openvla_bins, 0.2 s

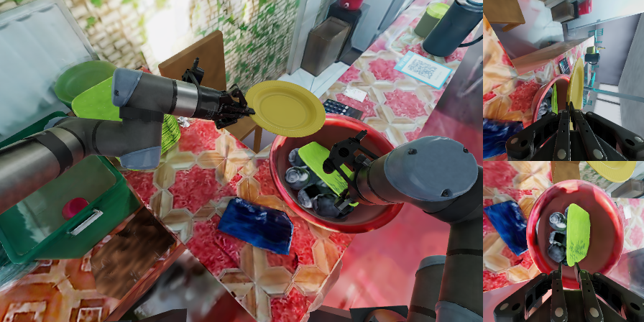R 267 76 558, 15 22 96, 73 -68 5, 30. L 22 -133 609, 81 3 58, 46 -64 -62, 5. Camera 765, 0 -49 -87

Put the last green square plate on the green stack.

116 123 147 134 136 127 87 81 117 130 134 125 108 1
